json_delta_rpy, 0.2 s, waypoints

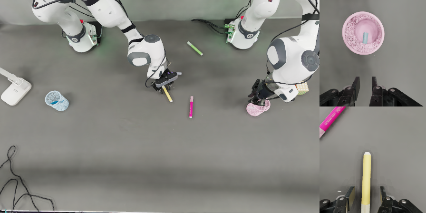R 351 24 25, 30 15 -94, 46 -89 1, 45. L 466 451 162, -3 -14 -99, 99 -11 -1, 23. Camera 832 34 1057, -34 -4 -94, -1 100 -4

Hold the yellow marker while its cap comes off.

{"right": {"position": {"x": -1.8, "y": 2.8, "z": -7.1}, "rotation": {"roll": 0.5, "pitch": 0.0, "yaw": -1.4}, "grip": 0.52}, "left": {"rotation": {"roll": 0.1, "pitch": 0.0, "yaw": 0.0}}}
